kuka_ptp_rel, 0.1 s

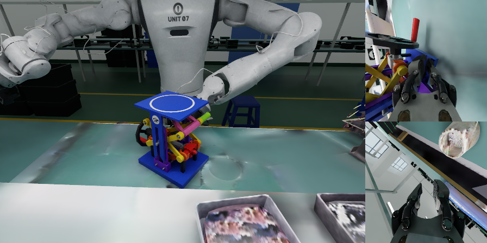R joints -89 -10 82 -107 114 -38 -66, 431 -616 193, 50 -73 -47, 28 65 -71, 28. L joints 13 -57 32 -110 83 12 -25, 321 -33 29, 39 -69 -61, -69 22 -69, 0. Camera 844 18 394, -87 0 -49, 0 100 0

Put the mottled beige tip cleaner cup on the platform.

R: PTP_REL {A1 1.71, A2 -1.89, A3 0.43, A4 2.20, A5 2.23, A6 1.48, A7 0.15}
R: GRIP(28.0)
L: PTP_REL {A1 0.06, A2 0.08, A3 0.02, A4 0.18, A5 0.03, A6 0.07, A7 0.31}
